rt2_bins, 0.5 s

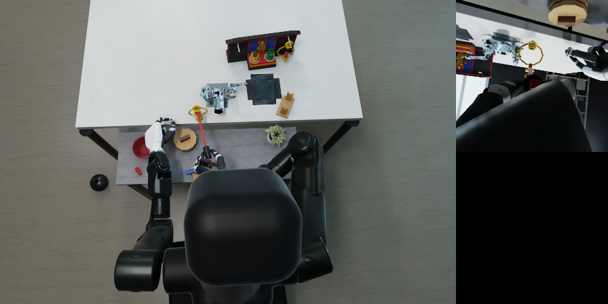R 365 40 152, 87 15 -47, -24 96 -13, 21, tips -32 64 206, -23 102 200, -28 70 135, -50 80 129, -71 91 124. L 542 183 41, 79 -48 -39, 56 81 15, 13, tips 14 67 213, 7 103 208, 19 64 148, 41 72 143, 64 83 142. Camera 33 -11 1188, 30 -2 -95, -6 -100 0

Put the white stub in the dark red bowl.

0 128 128 128 128 128 128 255 128 128 128 128 128 128 128 128 128 128 128 128 128 128 128 119 169 117 151 166 134 255 128 128 128 128 128 128 128 128 128 128 128 128 128 128 128
